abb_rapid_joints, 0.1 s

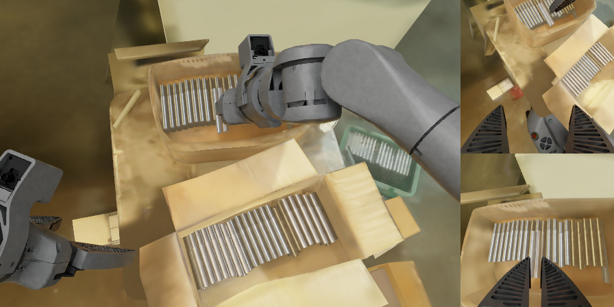R joints 26 -23 -90 -53 126 -45 -33, 695 -64 817, 35 22 -91, 8 -98 -20, 19. L joints -24 65 73 -110 -150 71 59, 450 160 936, 11 -24 -96, -46 -87 17, 119. Base. Camera 375 -14 1508, 31 -6 -95, -10 -99 3
T_ROB_R: MoveAbsJ [25.9,-23.1,-90.2,-53.1,125.7,-45.0,-32.6], vmax, fine, tool0;
T_ROB_R: g_MoveTo 18.8;
T_ROB_L: MoveAbsJ [-24.0,64.7,73.1,-109.6,-150.5,70.9,58.7], vmax, fine, tool0;
T_ROB_L: g_MoveTo 118.9;
Set_base [0.0,0.0,0.0];

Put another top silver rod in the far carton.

T_ROB_R: MoveAbsJ [28.6,-28.2,-88.5,-58.3,130.4,-51.7,-34.0], vmax, fine, tool0;
T_ROB_R: g_MoveTo 18.2;
